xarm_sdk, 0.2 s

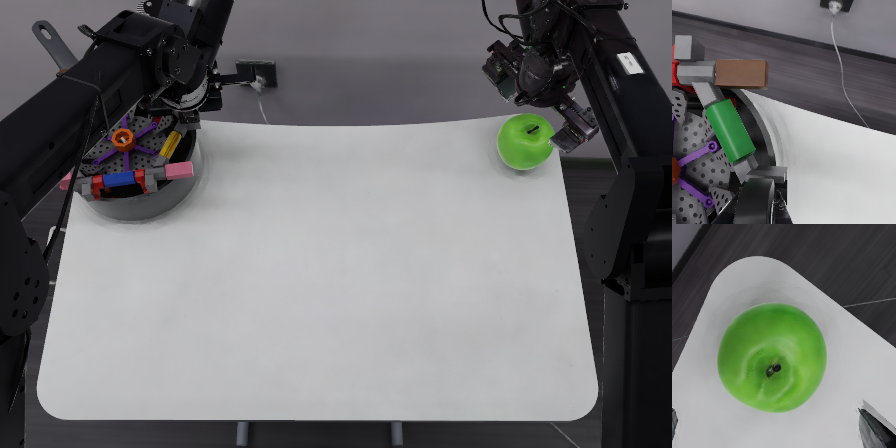R 517 -291 111, 13 -17 -98, -80 -59 0, 87. L 520 168 152, 46 17 -87, 20 -98 -8, 12. Camera 19 -13 841, 42 -2 -91, 0 -100 2
right.set_servo_cartesian([517.2, -291.4, 111.3, -179.9, -12.1, -53.6])
right.set_gripper_position(840)
left.set_servo_cartesian([520.3, 168.3, 151.8, -174.7, -29.1, 9.0])
left.set_gripper_position(115)

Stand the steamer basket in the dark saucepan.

right.set_servo_cartesian([517.2, -291.1, 111.1, -179.9, -12.1, -53.6])
right.set_gripper_position(850)
left.set_servo_cartesian([519.3, 165.5, 141.9, -175.9, -28.5, 9.6])
left.set_gripper_position(0)
